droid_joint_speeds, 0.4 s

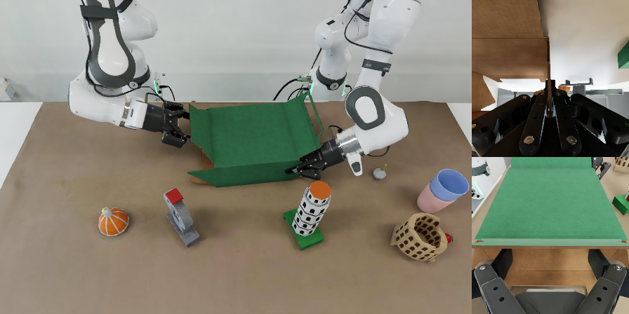R joints 7 -4 2 -139 72 112 -130, 430 -121 158, -10 88 -47, 99 11 0, 87. L joints 25 12 -39 -132 -72 131 -50, 518 160 68, 8 -83 -56, 99 10 0, 4. Camera 1045 -31 878, -58 3 -81, 2 100 2

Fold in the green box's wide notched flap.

[0.06, -0.02, 0.00, 0.02, 0.03, 0.03, 0.05, 0.01, 0.00, 0.00, 0.00, 0.00, 0.00, 0.00, 0.00, 1.00]
